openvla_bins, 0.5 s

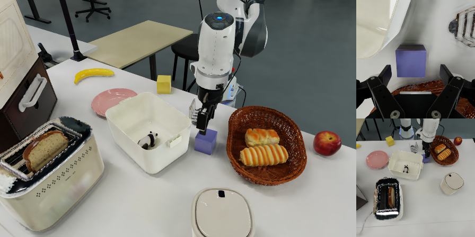R 95 24 797, -1 75 66, 40 -61 69, 84. Camera 626, 0 -76 -65

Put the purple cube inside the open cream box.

128 128 127 128 128 128 239
